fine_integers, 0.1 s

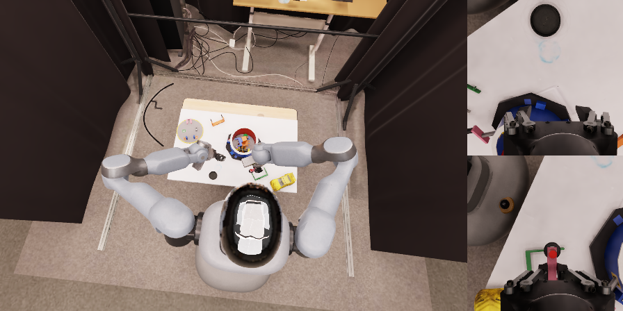R 361 -65 76, -1 0 -100, 91 42 -1, 14. L 427 148 99, 32 -30 -90, 49 87 -11, 71. Camera -1 42 1400, 31 2 -95, 10 -99 1
36147,-6451,7591,-16846,-26458,61,1372,42744,14753,9890,6615,26514,-3009,7079

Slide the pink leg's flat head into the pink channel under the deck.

36154,-6473,7581,-16860,-26460,69,0,44813,18325,9596,5169,27214,-2417,7172
